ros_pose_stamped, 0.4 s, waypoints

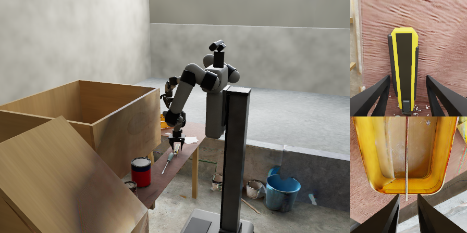R 465 -399 147, 1 0 -100, 77 -64 0, 25. L 236 2 13, -2 0 -100, -98 -22 2, 51. Camera -453 1739 919, 35 -87 -34, -93 -38 0
right_pose: {position: {x: 0.4652, y: -0.3987, z: 0.1469}, orientation: {x: 0.905, y: 0.426, z: 0.002, w: 0.001}}
right_gripper: {position: 0.0247}
left_pose: {position: {x: 0.2358, y: 0.0019, z: 0.0127}, orientation: {x: 0.780, y: -0.625, z: -0.008, w: 0.004}}
left_gripper: {position: 0.0511}

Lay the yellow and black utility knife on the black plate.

right_pose: {position: {x: 0.4654, y: -0.3985, z: 0.1466}, orientation: {x: 0.904, y: 0.428, z: 0.002, w: 0.002}}
right_gripper: {position: 0.0263}
left_pose: {position: {x: 0.2375, y: 0.0014, z: 0.0135}, orientation: {x: 0.781, y: -0.625, z: -0.002, w: 0.004}}
left_gripper: {position: 0.0493}
